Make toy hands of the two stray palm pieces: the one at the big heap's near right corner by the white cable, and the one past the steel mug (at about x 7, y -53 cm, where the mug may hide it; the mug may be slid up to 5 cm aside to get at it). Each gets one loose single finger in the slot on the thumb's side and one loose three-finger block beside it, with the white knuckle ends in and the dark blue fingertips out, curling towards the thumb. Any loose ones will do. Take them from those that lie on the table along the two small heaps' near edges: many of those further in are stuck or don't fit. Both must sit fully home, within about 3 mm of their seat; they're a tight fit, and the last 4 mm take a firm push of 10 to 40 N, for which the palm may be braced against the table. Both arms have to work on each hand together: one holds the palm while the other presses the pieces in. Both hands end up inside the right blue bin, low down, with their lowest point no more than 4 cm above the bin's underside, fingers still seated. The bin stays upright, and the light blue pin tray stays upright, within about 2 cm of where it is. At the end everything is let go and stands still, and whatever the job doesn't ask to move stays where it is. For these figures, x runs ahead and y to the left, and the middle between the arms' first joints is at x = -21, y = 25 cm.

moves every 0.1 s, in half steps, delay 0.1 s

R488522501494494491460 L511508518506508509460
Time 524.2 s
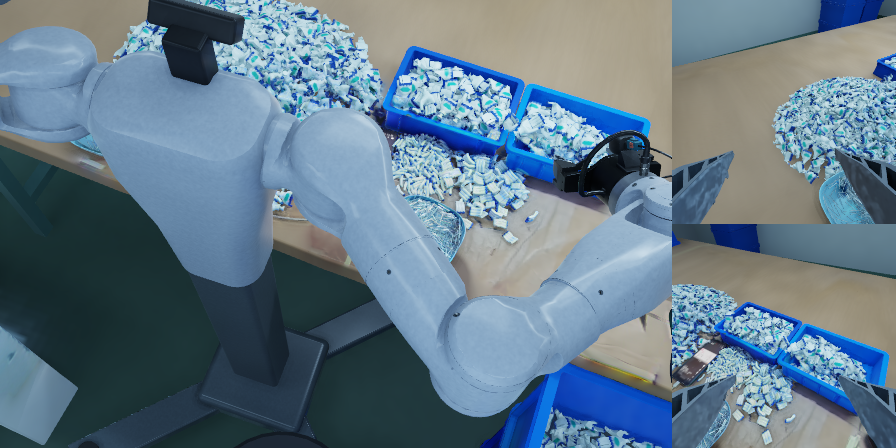C563 R596736401487559580599501515082e541688306 L360733486560557555566503425083e342677381

R476542502488488485460 L524516535511516520460
R451580503477474475460 L548530566522532536460
R435610503468464465478 L567542588529544546468
R421622506466456466490 L586548591529552548480
R419622507465454468500 L591550588527552549492
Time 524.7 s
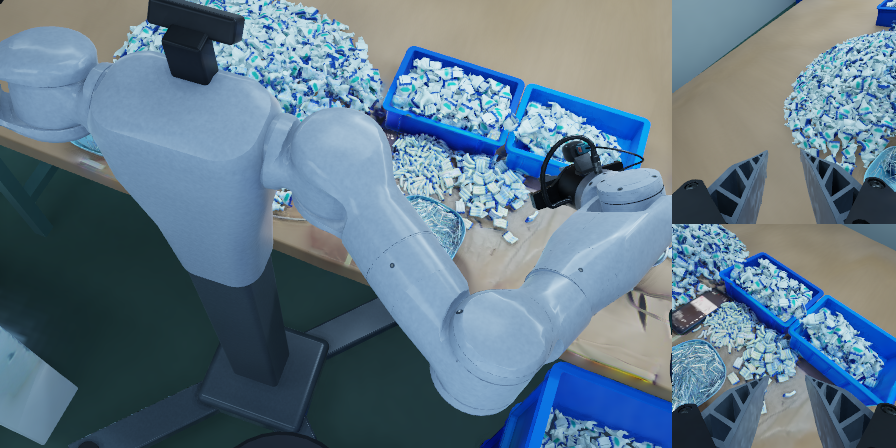C563 R585758401488578561589482541027e544686308 L371742503554567551534538414020e340681394

R419624507464452472500 L601554569527554547500
R417624507464450474500 L611558551526556545500
R423626508463446479500 L621560520524558543500
R430628510463446485500 L628560497524560543500
R456598512477464492500 L624556467521562542500
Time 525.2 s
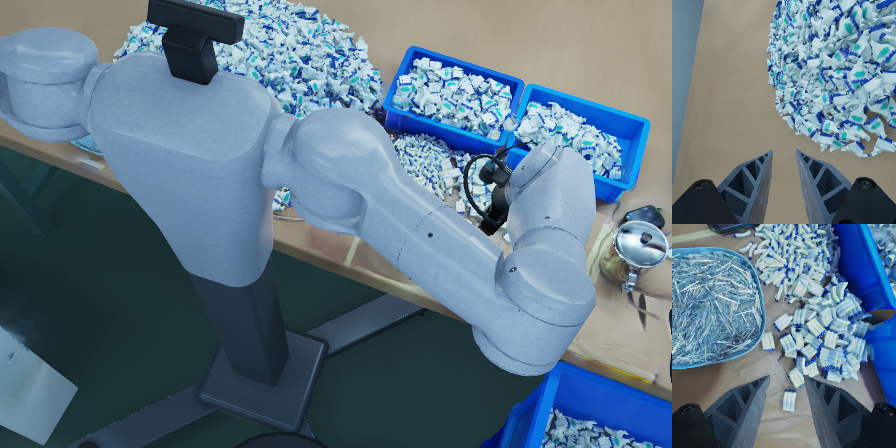C563 R568790402490596527557483580027e556685319 L396757514545578544468560426019e341687414

R476568510489482499500 L621552448519562541500
R494534502496494499500 L613548433517564539500
R498512501 L612546421517566539500
L602542409514568538500
L598538400512568536500
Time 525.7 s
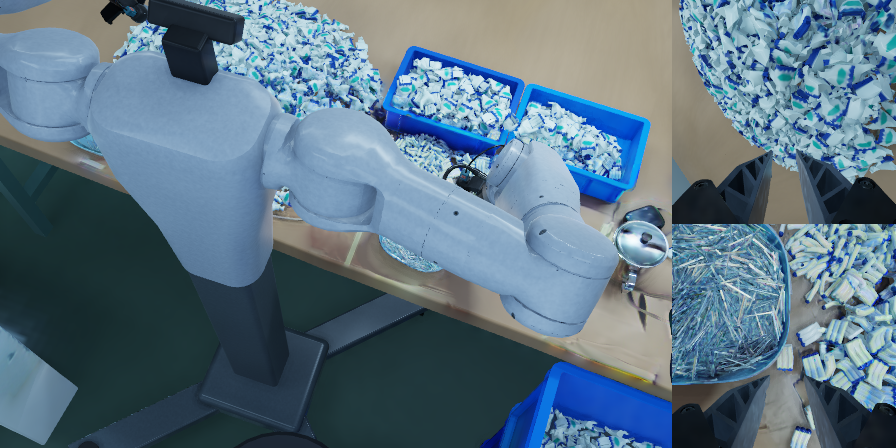C563 R565798404489597522550486585027e564687329 L423769497535587534416545472019e345693426

L591534397511568534500
L592532393509570533500
L587532392508572531500
L587530390506574530500
L581528385503574528500
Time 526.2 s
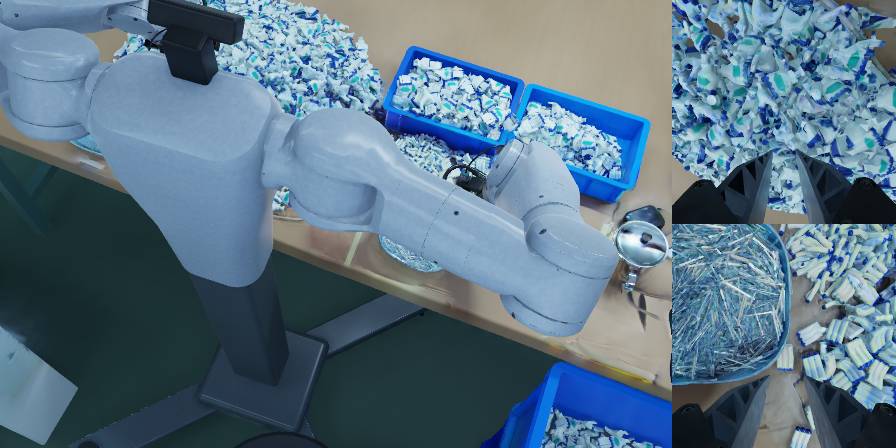C563 R565798404489597522550486585027e564688329 L443778472524594524407515534019e355703440

L581524385503574526500
L577522385502576524500
L577520383502578522500
L573520384499576521500
L572520382495576520500e648504568
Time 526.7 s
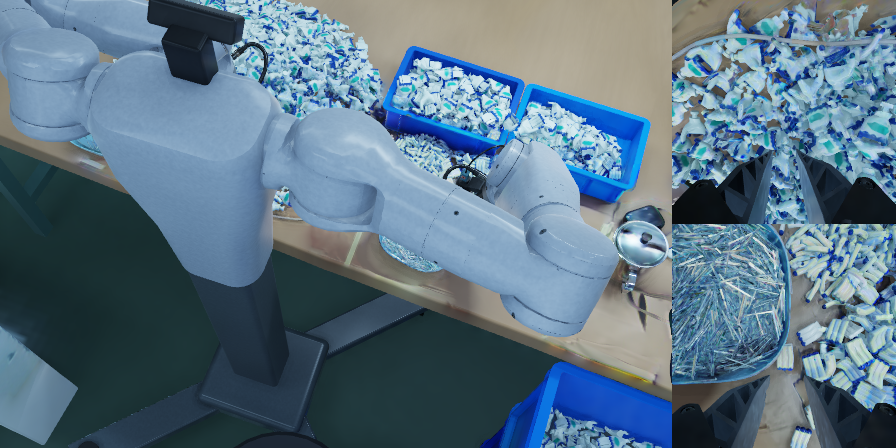C563 R566798404489597522550486585027e564688329 L461784443513598512448496585019e380713456

L569520387495578520500e663484560
L566518396499580519500
L561538403496578516500
L555558411491576515500e635510493
L527560447494546510500e580506491
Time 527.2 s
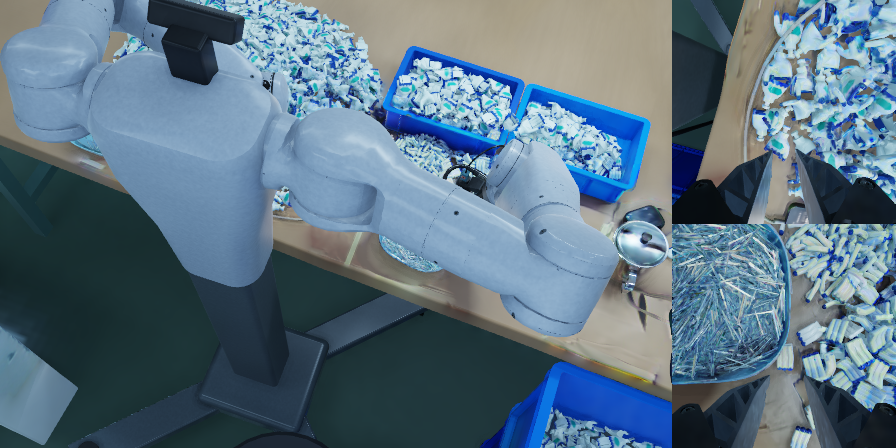C563 R566798404489597522550486585027e564688329 L477793415502600500517500599019e412716465

L508550490501518504500
L498528501
L497510497e504498501
Le505490503
L501500504
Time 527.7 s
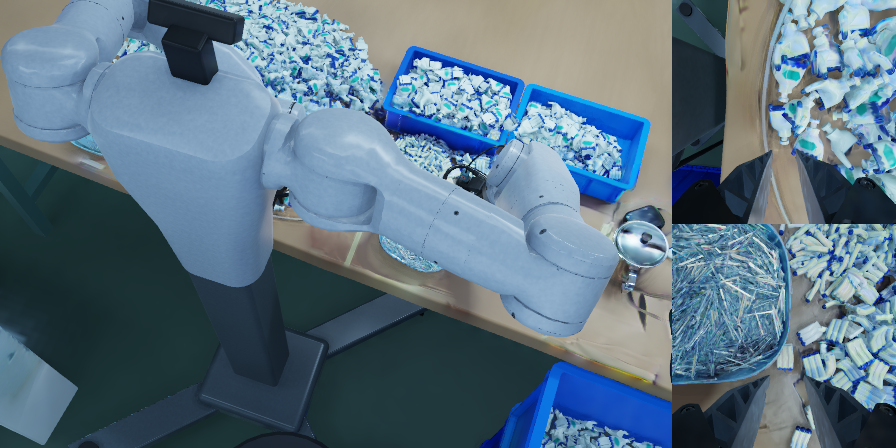C563 R566798404489597522550486585027e564688329 L478799414500600500525500597019e420717463

hold
hold
R500504500501498512500 L501506502
R500510500502498522500 L499514502
R504518501504496538500 L493520498498496501500e511486503
R503522503507494552500 L491524496e518478506
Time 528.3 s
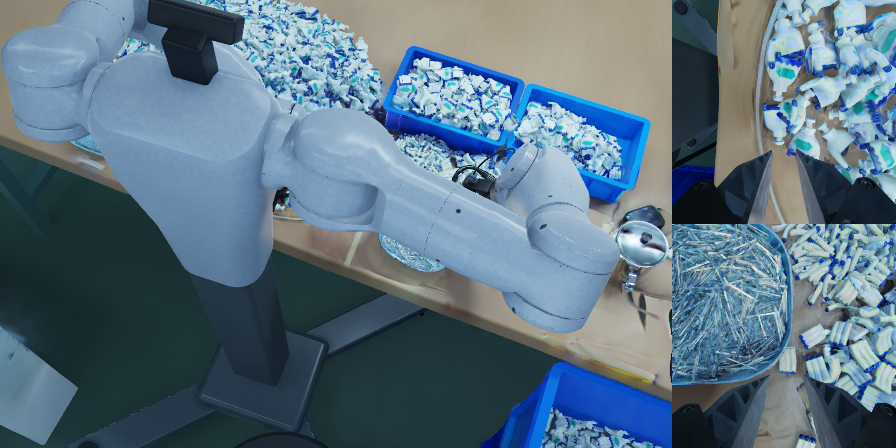C563 R564800404471593524550493586027e566689333 L478802413501600499523501597019e421717464

R511526503504494547500 L495522505
R509526502501494537500 L497522503
R499524504501496518500 L498518499e523480502
R493522506 L497514497e532466504
R491512513 L500508508
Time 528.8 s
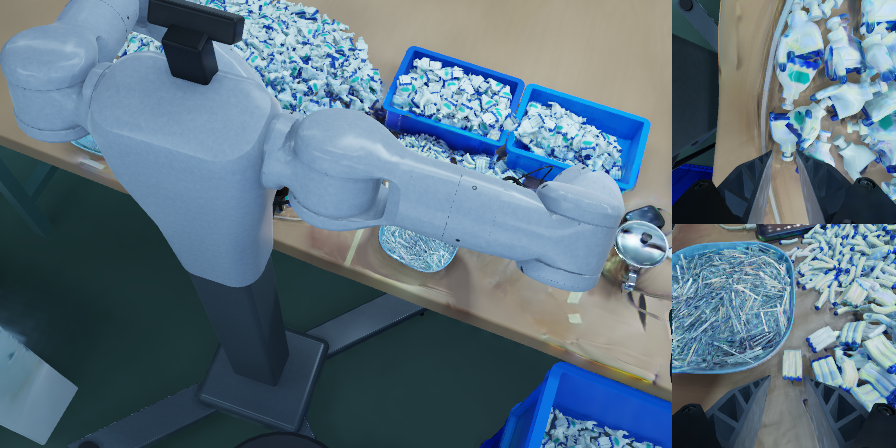C563 R565805403447581524548505588025e571695345 L477806413500600499523501597019e424713464

R493508514 L499506504
R490506511 L501504504e525470502
R489508511 L503502503e533460502
R492502508 L500500508
R500500500500500500500 L500500500500500500500
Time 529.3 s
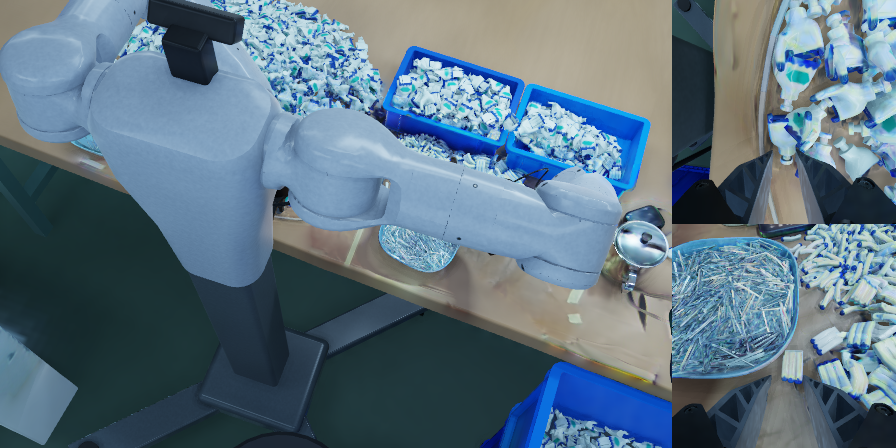C563 R564806403447581524548505588026e571695346 L477807413500600499523501597018e429707465

R500500500 L500500500
hold
hold
hold
hold
hold
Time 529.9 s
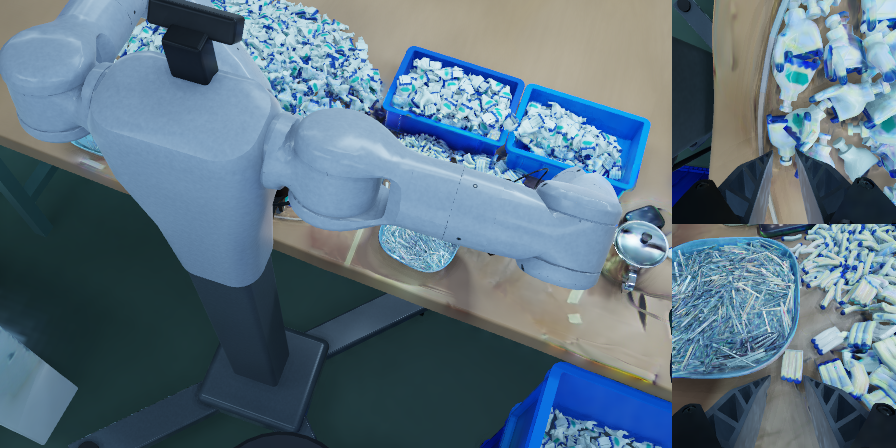C563 R564806403447581524547505588026e571695345 L477807413500600499523501597018e429707465

hold
hold
R501502502
R501504502
R501506502 Le522474498
R501506502 Le526468497
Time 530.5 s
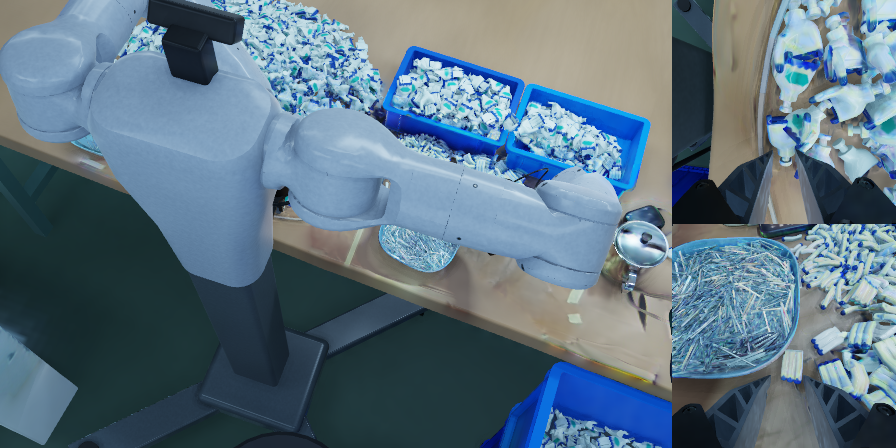C563 R564806403447581524547505588025e571695346 L477807413501600498522502598018e429706465

R501508502 L499498502
R500508500
R500508500
R500508500 Le514482498
R500508500 Le514482498
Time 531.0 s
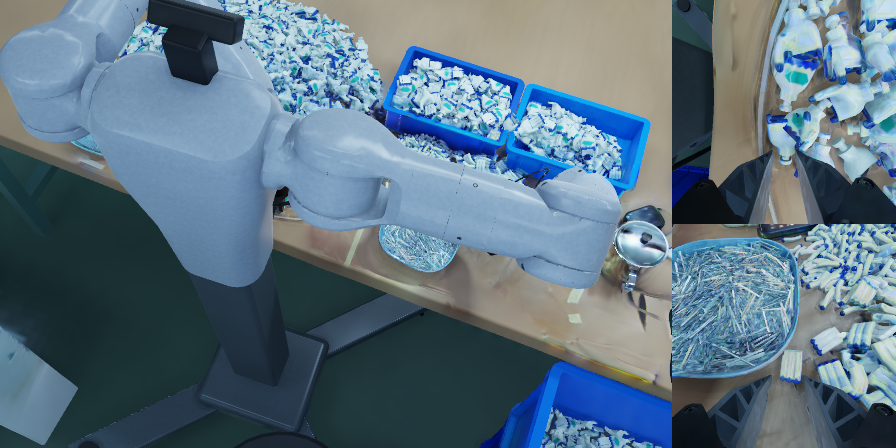C563 R564806403446581524547505588024e571695346 L477807413501600498522501597018e432703465

R500508500
R500508500
R500508500
R500508500
R500508500
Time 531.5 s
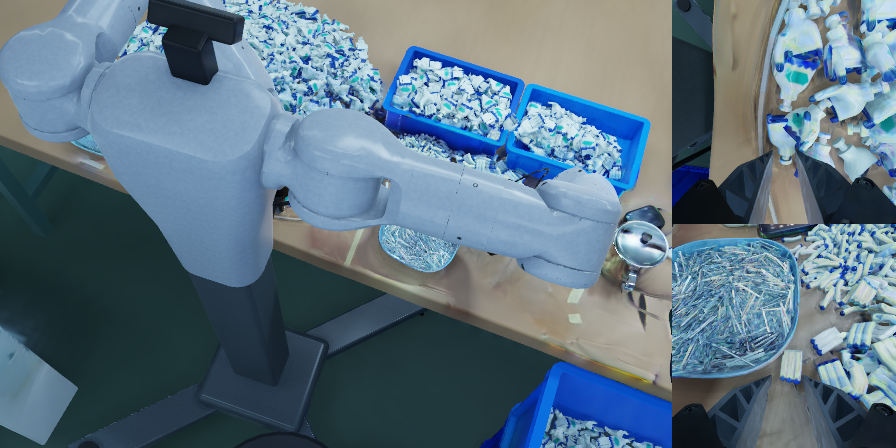C563 R564806403446581524547505588024e571695346 L477807413500600499523501597018e433701464

R500508500
R500508500
R500508500
R500508500
R500508500
R499502502
R497496505
R493496506
R490498509
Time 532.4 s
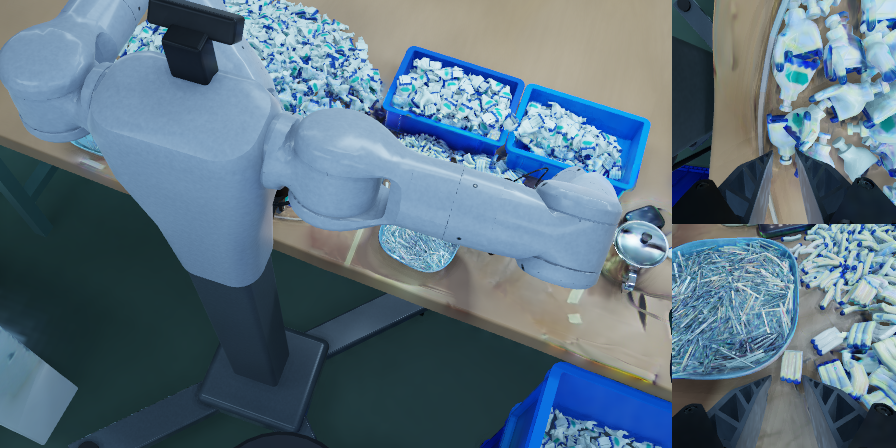C563 R563806403447581523547506588025e571695346 L477807413500600499523501597018e433701464

R494500510
R496500509
R496500509
R496500509
R496498509
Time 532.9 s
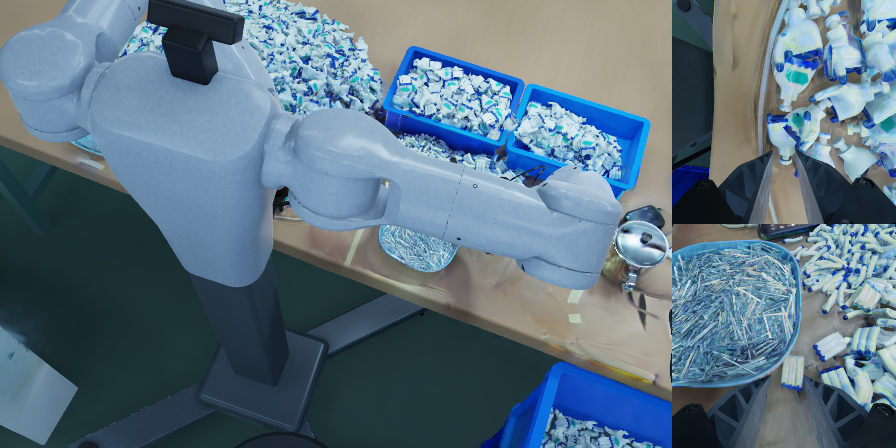C563 R562806403447582523547506588025e571695346 L477807413500600499523501597018e433701464

R496498509
R498500509
R498500509
R498498509
R498498509
R498500509
R498500509
R498498509
R498498509
R498500509
R497500511
R493498512
R493498512502500499475 L500500500500500500482
R495500512504500499476 L500500500500500500482e508490498
R499500504502500499486 L500500500500500500492e508490498
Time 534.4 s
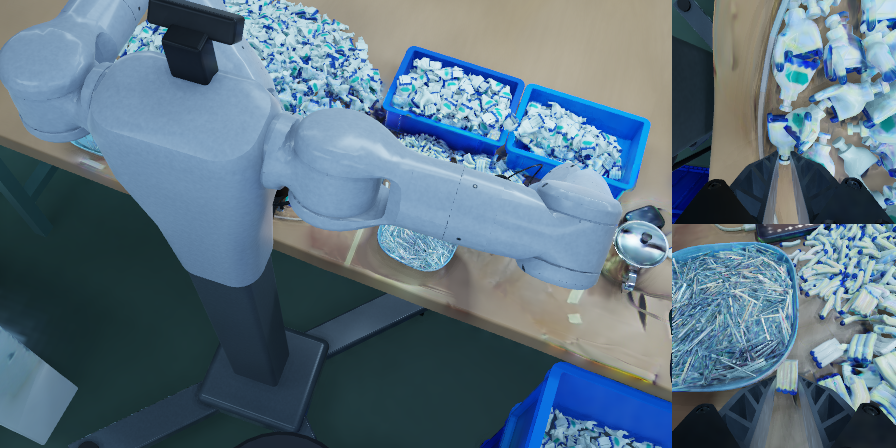C563 R562806405447582524548505588015e571695346 L477807413500600498523501597008e434701464

R498500501500500500486 L499500502502502501492
R498500501500500500486 L498500501500500500492
hold
hold
hold
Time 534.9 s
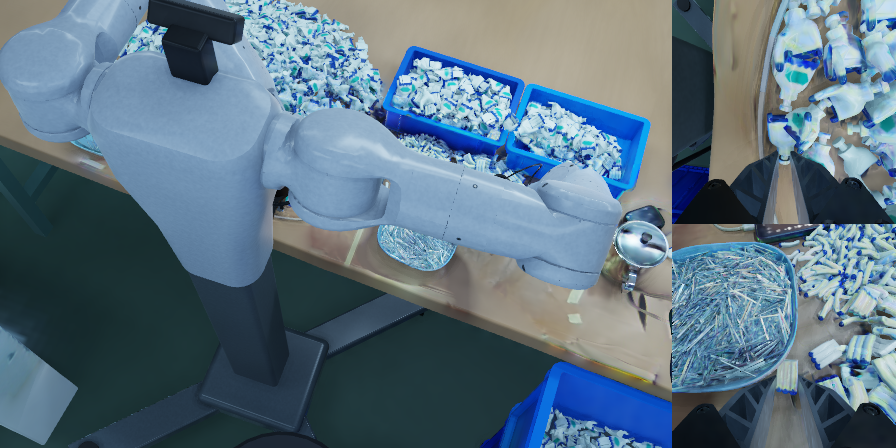C563 R562806405447582524548505588015e571695345 L477807413500600499523501597008e434699465

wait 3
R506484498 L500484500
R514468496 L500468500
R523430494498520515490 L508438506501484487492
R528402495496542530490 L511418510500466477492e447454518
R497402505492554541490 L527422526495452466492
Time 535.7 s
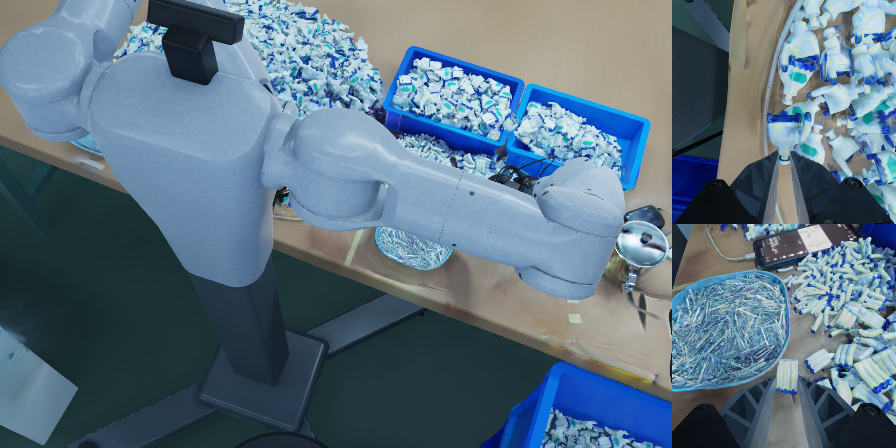C563 R563793405441575530558513580015e569692340 L478796414508600499510500599008e428695466

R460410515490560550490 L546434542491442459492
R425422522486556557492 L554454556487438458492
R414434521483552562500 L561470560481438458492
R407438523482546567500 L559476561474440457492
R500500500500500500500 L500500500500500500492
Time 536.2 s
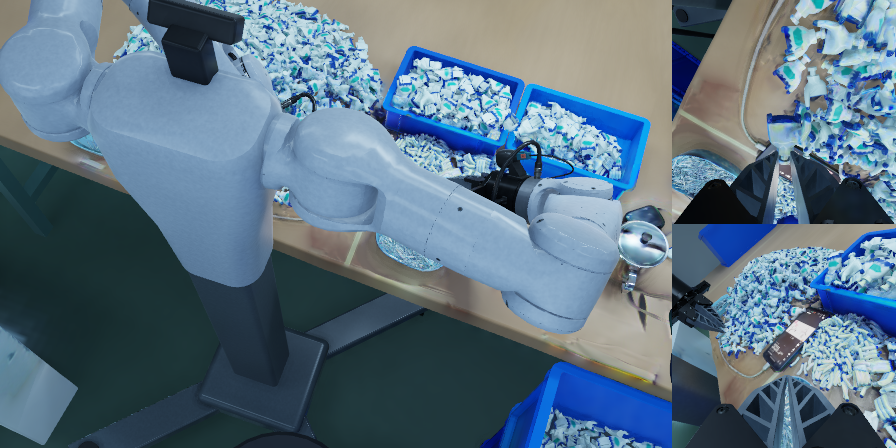C563 R546772413431545557571558541000e564689330 L493784426547588500461521590008e409695469

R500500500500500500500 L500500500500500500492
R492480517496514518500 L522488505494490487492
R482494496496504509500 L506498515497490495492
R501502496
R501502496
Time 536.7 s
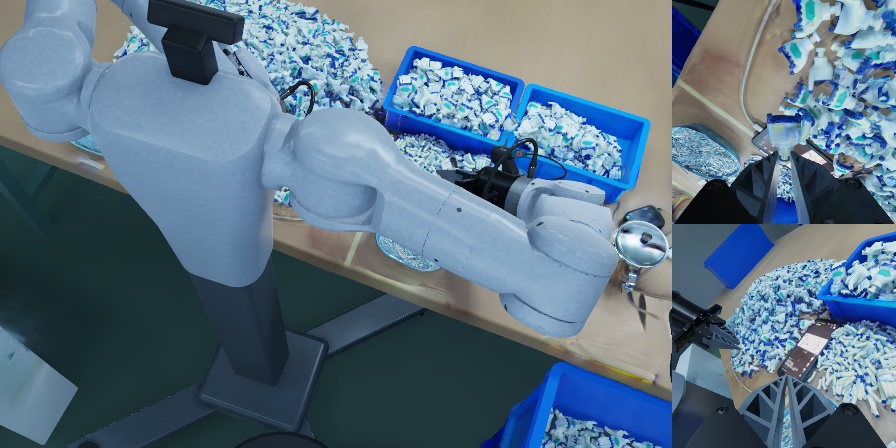C563 R545771414431544557571558541000e564688329 L493783426547588500462520590008e405697469

R501502496
R501502496
R501502498
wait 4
R511510495501492487526
R523520492503484472526
R546532494508470452518
R562544492510456435500
R567548495509448433500
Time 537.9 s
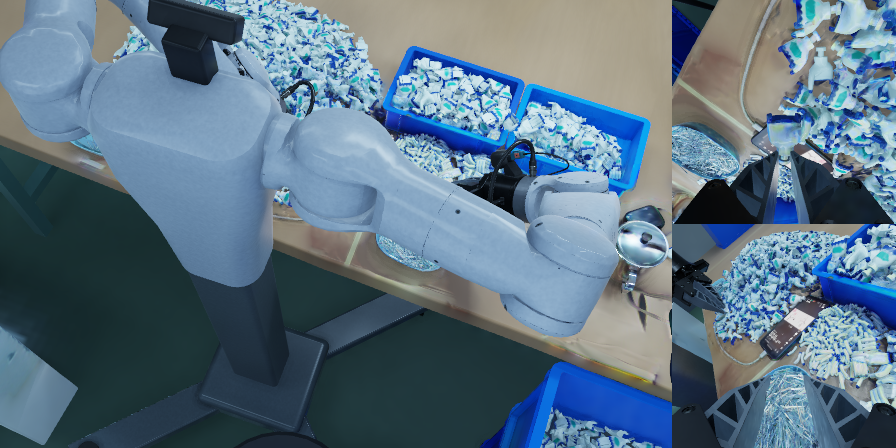C563 R554780409438566543575532558026e565689331 L493784426547588500461521590008e405697469

R563548496508442436500
R548558500503438441500
R530564504498436447500
R503554510498456469500
R485540514499480490500
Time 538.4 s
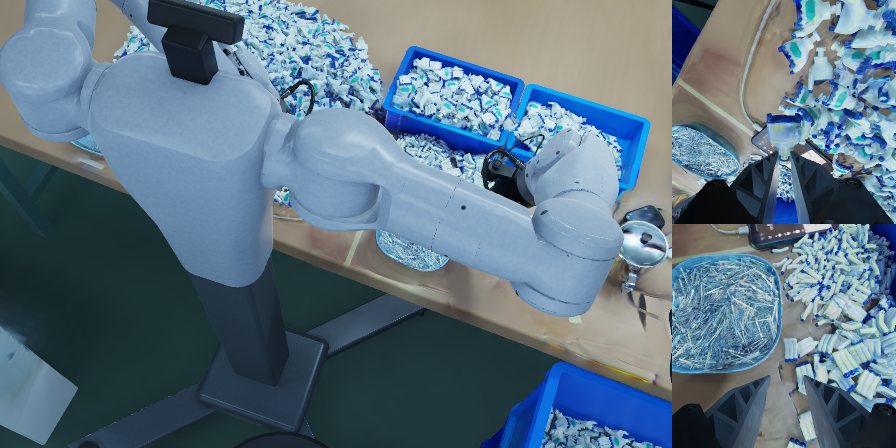C563 R566795407462591518544501590026e568691337 L493784426547588500461521590008e405697469

R489524505499492498500
R495508503
hold
R497500503
hold
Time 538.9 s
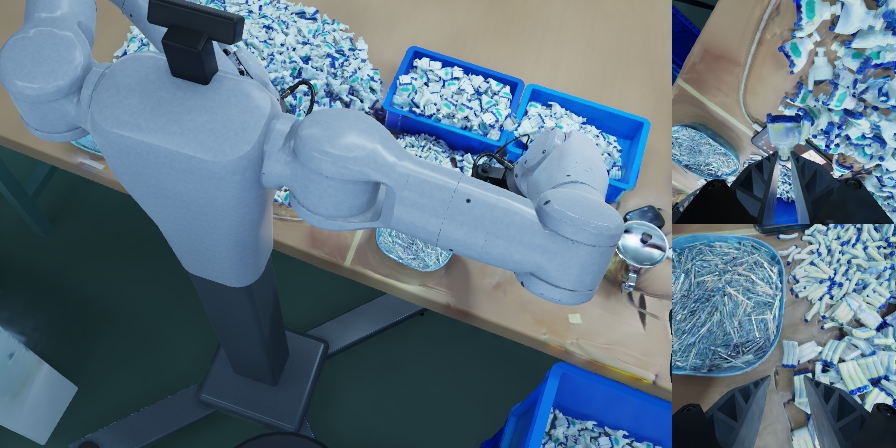C563 R565799408463591516541501591026e569692340 L493784426547588500461521590008e405697469

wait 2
R499486502498504501508
R499474502496506501508
R503472503484534500500
R503478503469562500500
R495482505467568498500
R494482510468568498500
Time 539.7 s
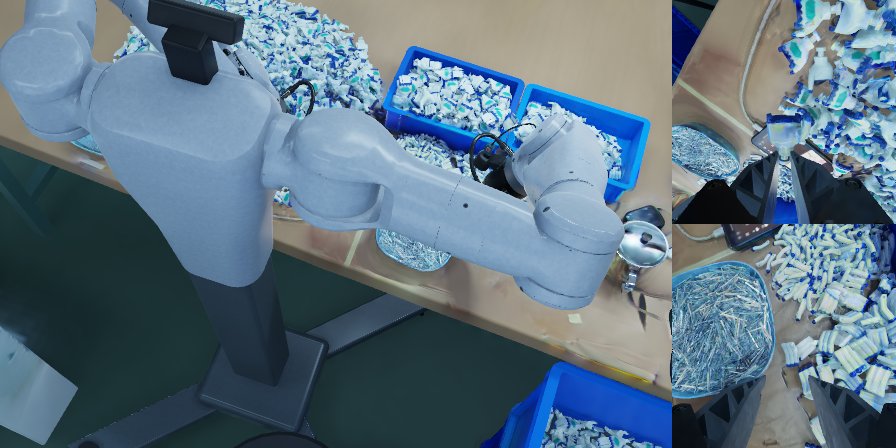C563 R564794408467594510572518567034e569691339 L493784426547588500461521590008e405697469

R493486512470570497500
R491488513470570496500
R490494511478554495500
R494500508484538496500
R495502503485534498500
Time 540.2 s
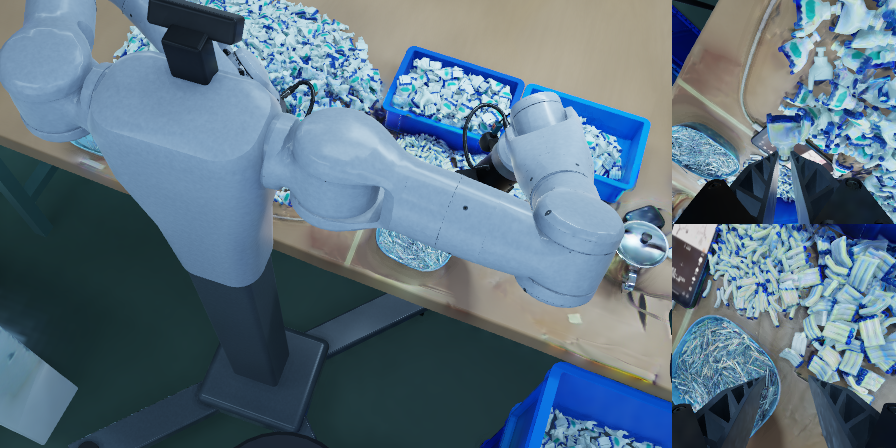C563 R562792410474597504596525513034e569691340 L493784426547588500461521590008e405697469

R493502506487534497500
R497504505486534495500
R497510495484534494500
R493518483478538495500
R491518482479536497500
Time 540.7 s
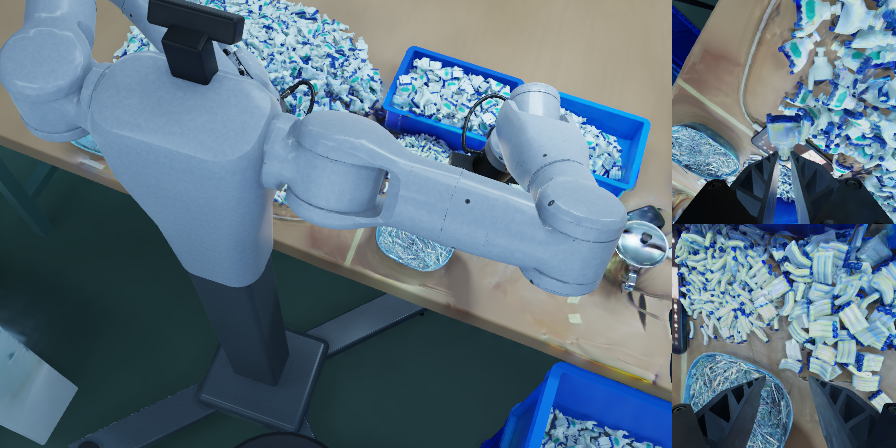C563 R562793412480598502595520477034e570691343 L493784426547588500461521590008e405697469

R495514489482534496500
R498510501488534495500
R499508502490534494500
R498508501490534494500
R498514501493526496500
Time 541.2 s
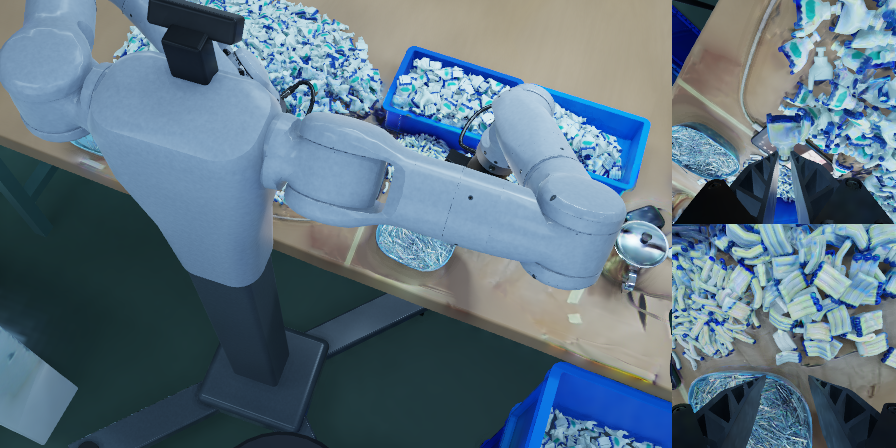C563 R561796410483598495582511444034e571693345 L493784426547588500461521590008e405697469

R496520501495518497500
R498514499496508499500
R500504500
hold
hold
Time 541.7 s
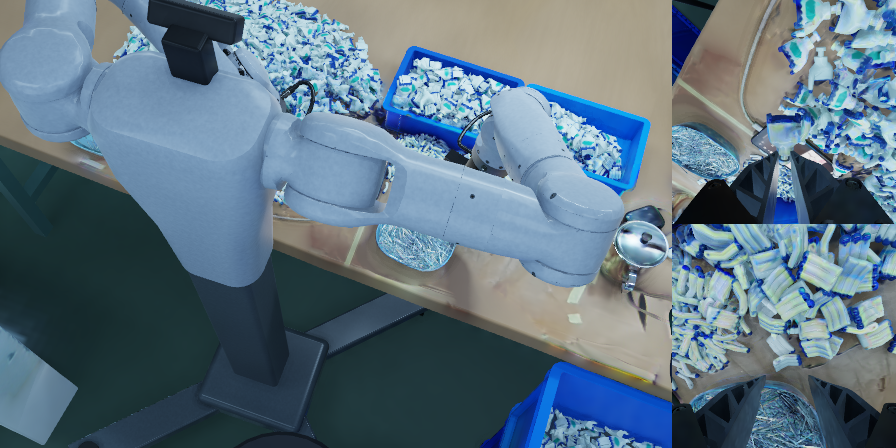C563 R561798410484598494578509438034e571694347 L493784426547588500461521590008e405697469

hold
R501506502
R498514501502502499500
R496522499
R495528495
R495526497
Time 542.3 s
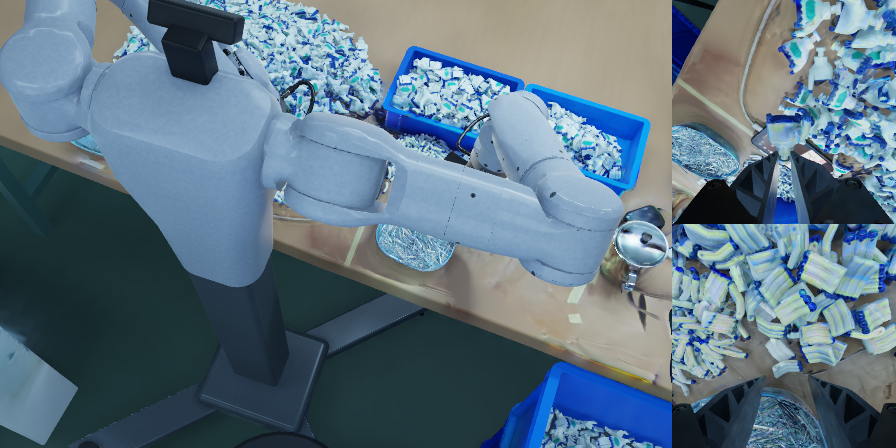C563 R560802410484599495578509438034e571695347 L493784426547588500461521590008e405697469

R495524497
R495518497
R495514497
R498510499
R499510498
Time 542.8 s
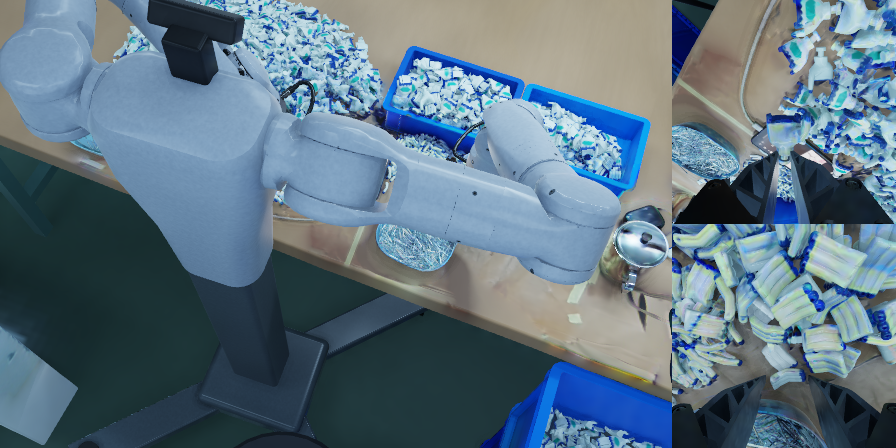C563 R559806410484599495578509438034e572697349 L493784426547588500461521590008e405697469

R499506498
hold
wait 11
R499500498500500500495
R499498498500500500495
R499498498500500500492
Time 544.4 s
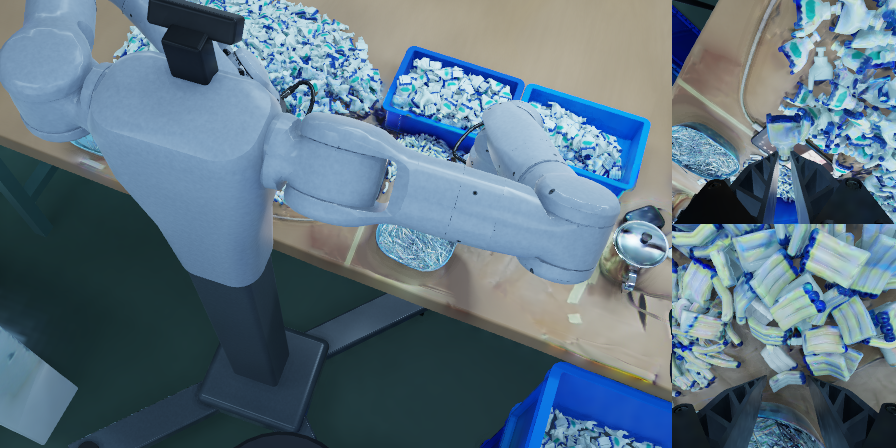C563 R559806410484599495578509438030e572698349 L493784426547588500461521590008e405697469

R500498500500502500492
R500498500500502500492
R502498499499500498492
R502498499500500500495
R500500500500500500506
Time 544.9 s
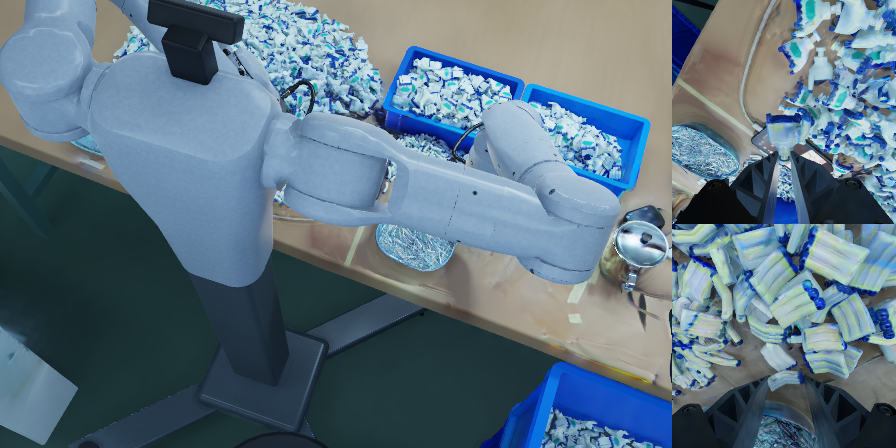C563 R559806410484599495577509437026e572697349 L493784426547588500461521590008e405697469

hold
hold
hold
hold
R501484502
R502468501
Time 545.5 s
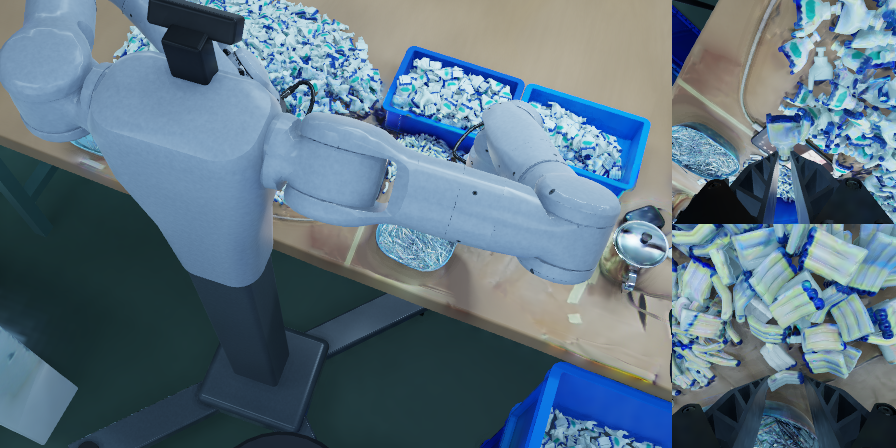C563 R559805410484599494577509437026e571694346 L493784426547588500461521590008e405697469

R512444497517494493500
R520426489534490487500
R535448452550488477500
R546478424558484470500
R532498411543488474500
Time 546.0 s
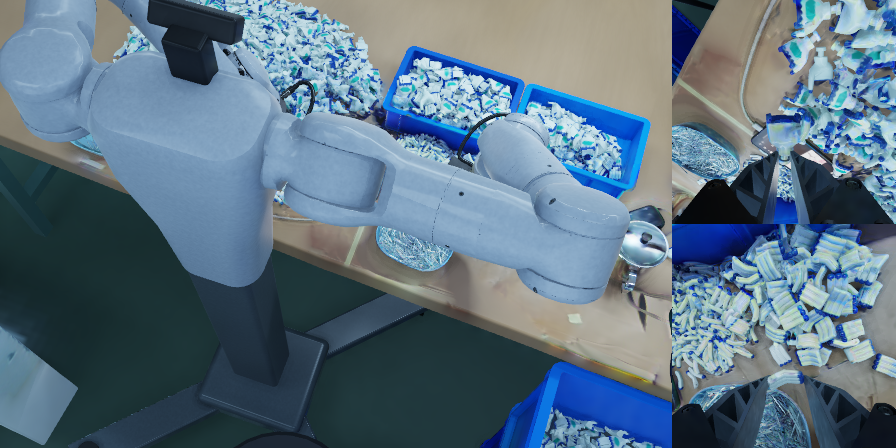C563 R565794407498595531586517452026e565679335 L493784426547588500461521590008e405697469

R526506425528494480500
R517510448526494483500
R520510449526494483500
R518512450526494483500
R520516449524494481500
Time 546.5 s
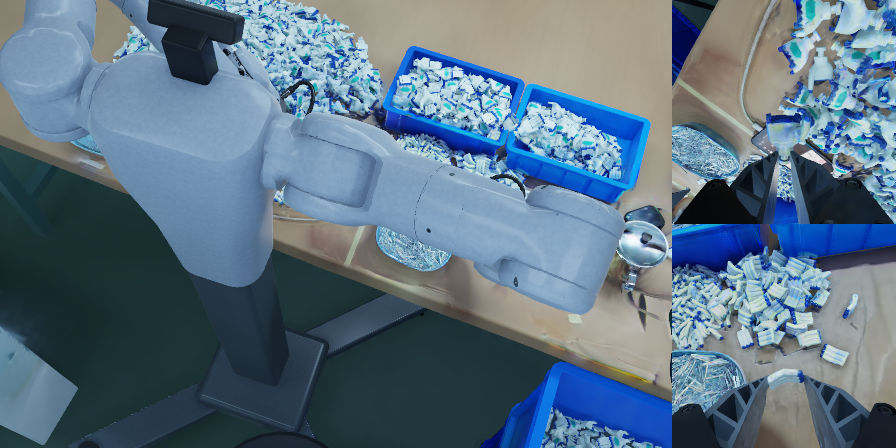C563 R572794394512581557592512463026e560671329 L493784426547588500461521590008e405697469

R514520453524494481500
R514518457526494481500
R508528467521494484500
R503536481515496488500
R497526495509496494500
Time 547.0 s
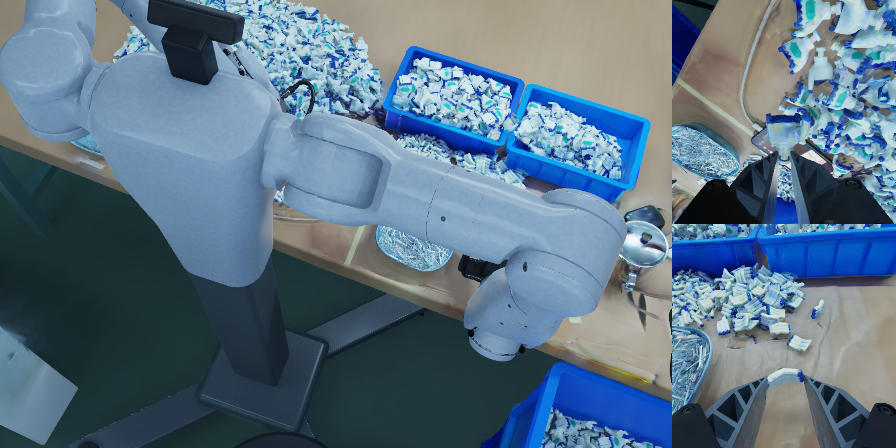C563 R576798385523563574595504468026e564678332 L493784426547588500461521590008e405697469

R491514498
hold
hold
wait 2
R501512502
R501522502
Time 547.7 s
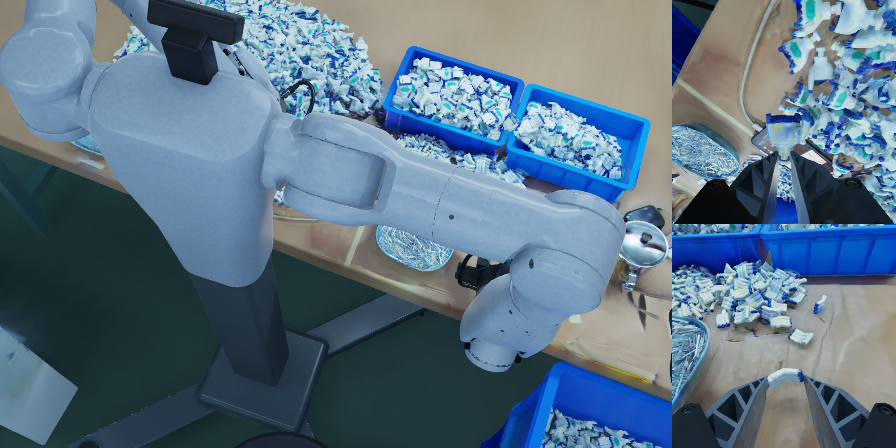C563 R575801385522563575595503470026e566683334 L493784426547588500461521590008e405697469

R499522502
R498518501
R500514500
R500510500
R500506500
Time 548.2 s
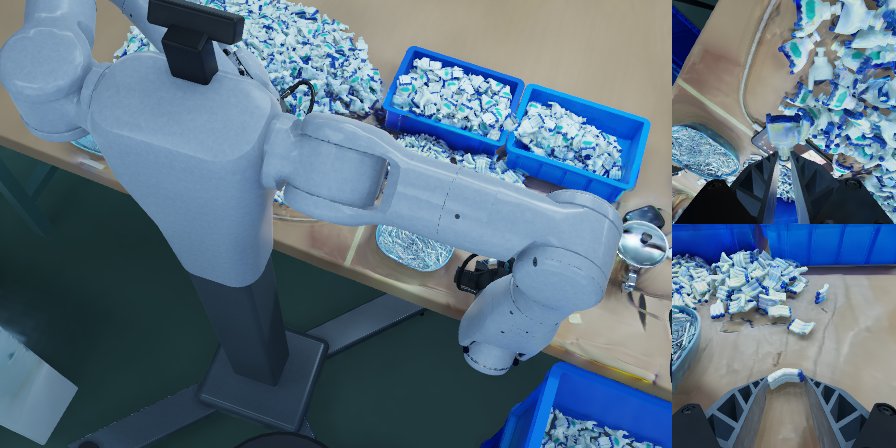C563 R575805385521563575595503470026e567687336 L493784426547588500461521590008e405697469

hold
Re496500491
Re496500491
hold
hold
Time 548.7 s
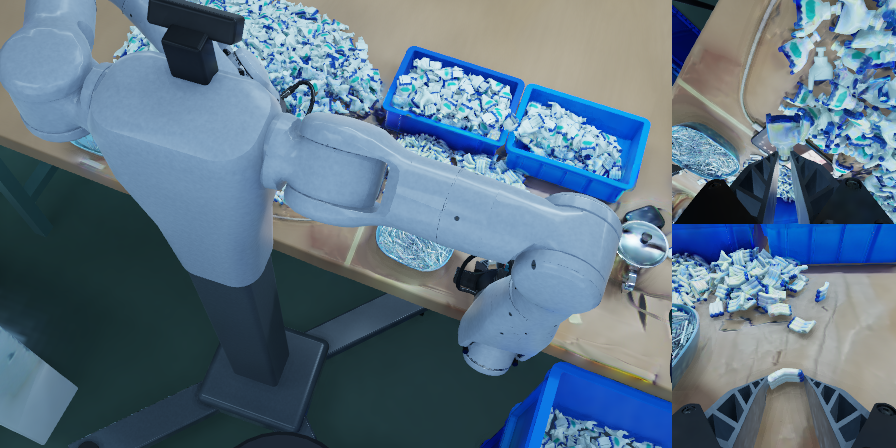C563 R575805385522563575595503470026e567687336 L493784426547588500461521590008e405697469

hold
hold
hold
hold
hold
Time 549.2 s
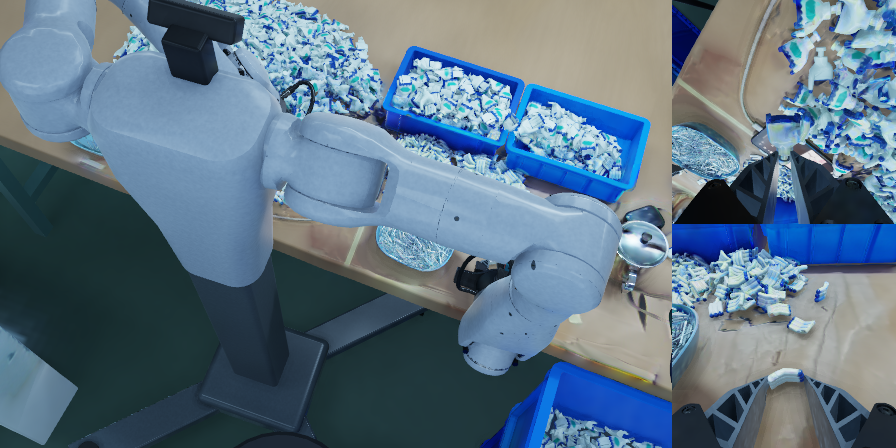C563 R575805385522563575595503470026e567687335 L493784426547588500461521590008e405697469

R500500500500500500514
R500498500500500500509
R496484493
R493468483
R472448520483500507492
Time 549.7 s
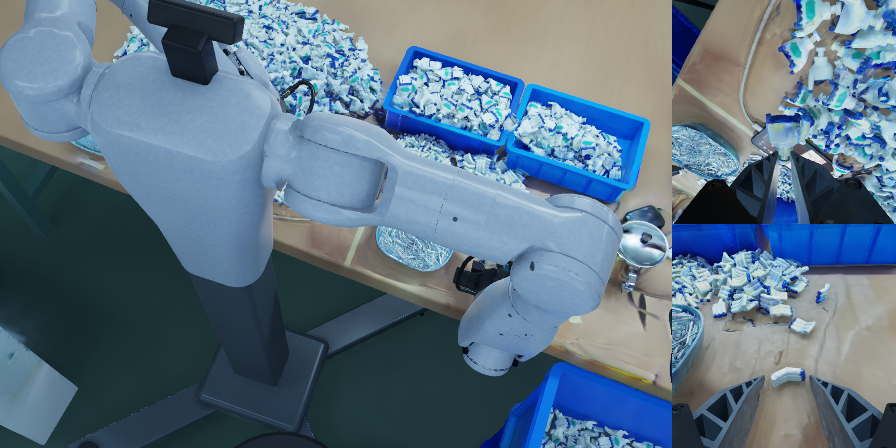C563 R574802384521563575595504470036e565683333 L493784426547588500461521590008e405697469

R451436558467498515495e438406431
R434430596467496517492e448428452
R424446603463498516492
R404464606463494518492
R393472605463492518492
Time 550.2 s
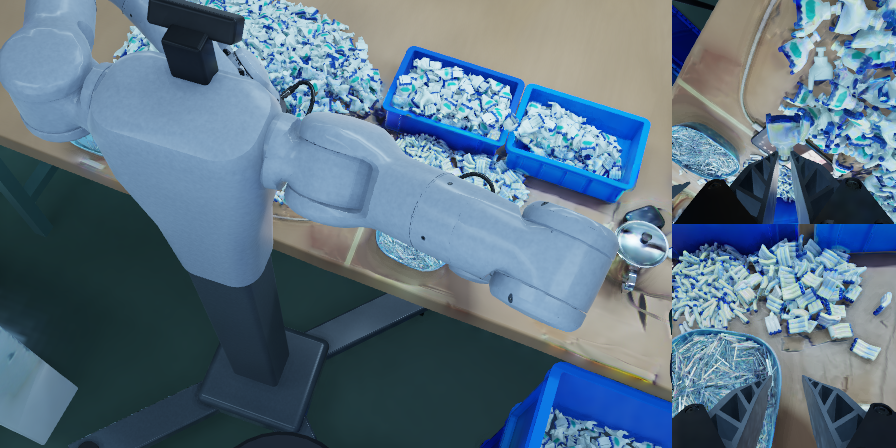C563 R556793401507589545595508469021e560676329 L493784426547588500461521590008e405697469

R387482604464490520492
R380484610466488521494
R388508600464488520500
R394530594464488520500
R433542561479492514500
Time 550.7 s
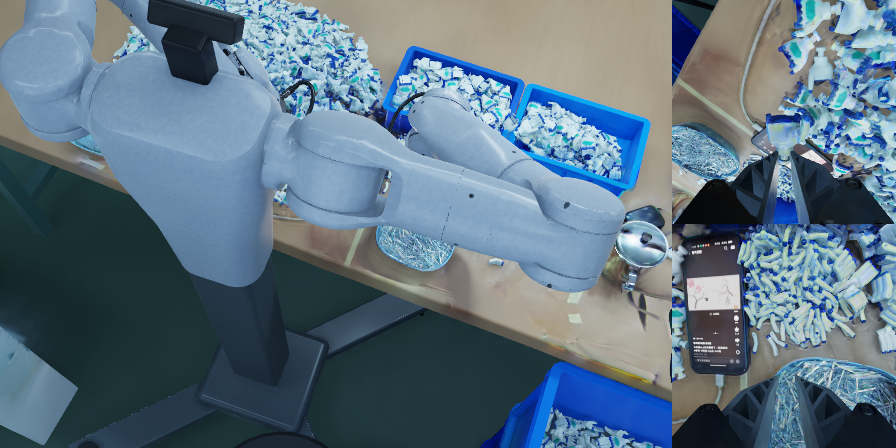C563 R531795420489599507594512468013e571695348 L493784426547588500461521590008e405697469

R467544533493494506500
R493530504
R494512500
hold
hold
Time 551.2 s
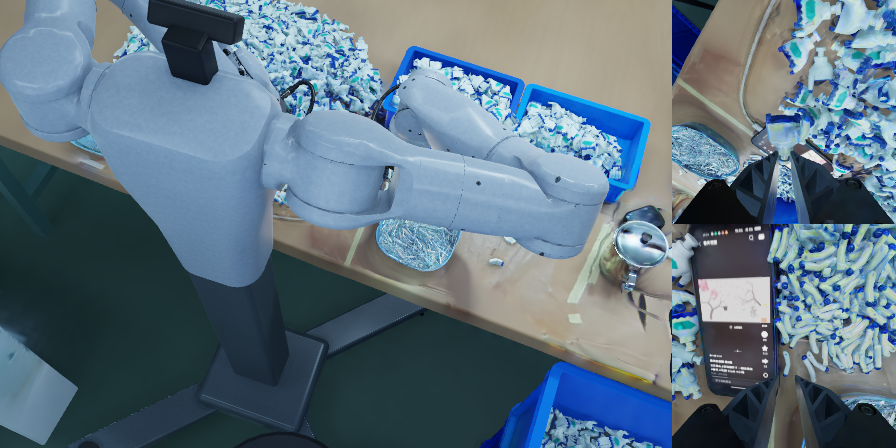C563 R527800424487599503595514470013e572705361 L493784426547588500461521590008e405697469

hold
R498516499501496502500
R499530496500494500500
R498530492
R493522498
R496516501
R498512501
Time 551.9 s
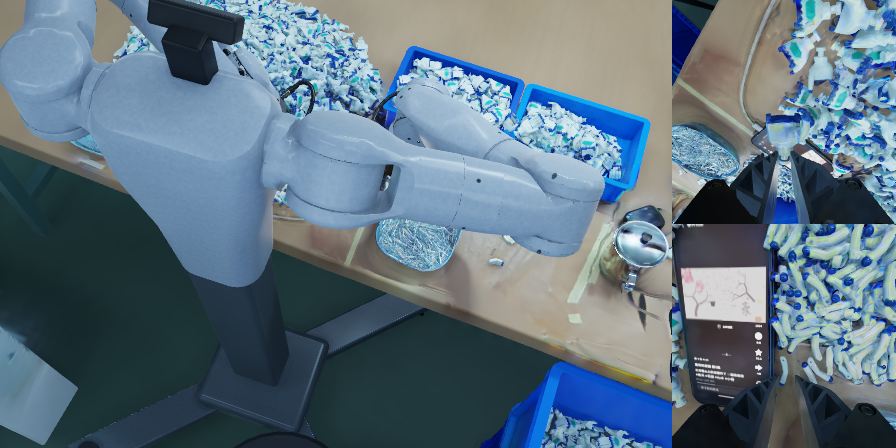C563 R527806424487599503595514473013e572707362 L493784426547588500461521590009e405697469

R498510501
R498508501
R498506501
hold
R499504498
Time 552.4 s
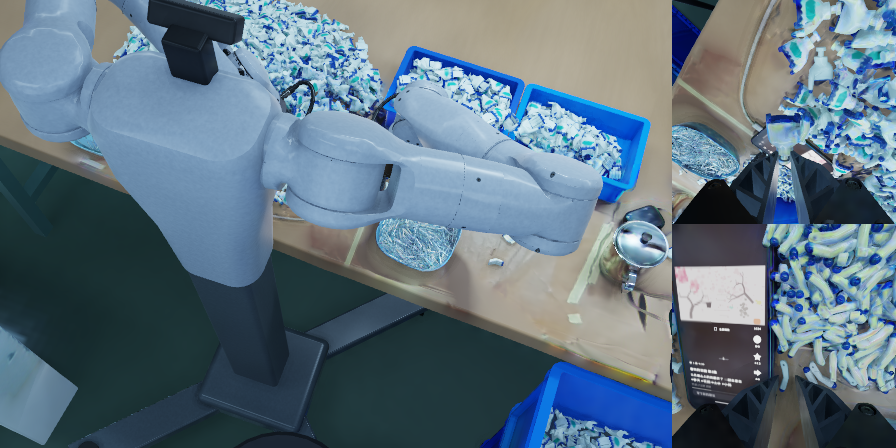C563 R526807424487599503595514473013e572707363 L493784426547588500461521590009e405697469

R499504498
R499504498
R499504498
R499504498
R499504498
R499504498
R499504498
R499504498
R499504498
R499504498
R499504498500502500488
R499504498500502500488
R499502496
R499502496
R499502496
R499502496
R499502496
R499502496
R499502496
R499502496
R499502496
R499502496
R499502496
R499502496
R499502496
R499502496
R499502496
R499502496
R499484496 L504486514498490501492
R501466496 L508472529496478501492
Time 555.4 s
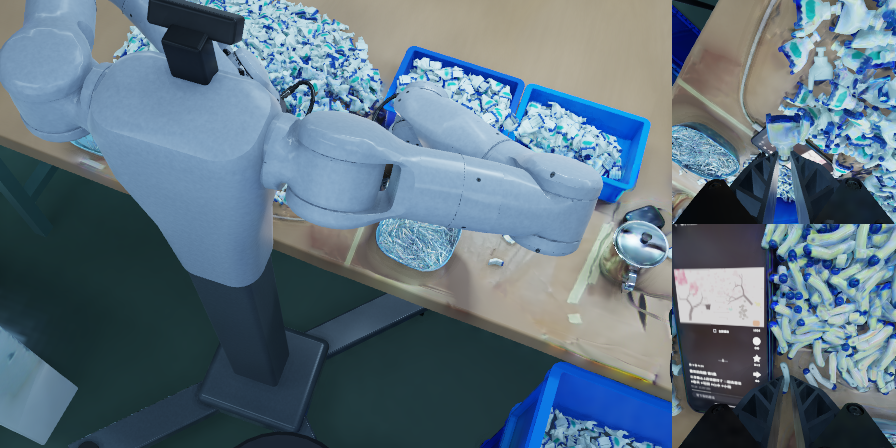C563 R526806424486599503595514472004e572705360 L493783427546589500459521588009e404696469

R498422507510498522498 L517442558496460499492
R490386515522496544498 L523424579493446498492
R471380524528500559498 L530412589494440493492
R442392530532500566498 L528412590494438493492
R424404533533500570498 L527412588494440491492
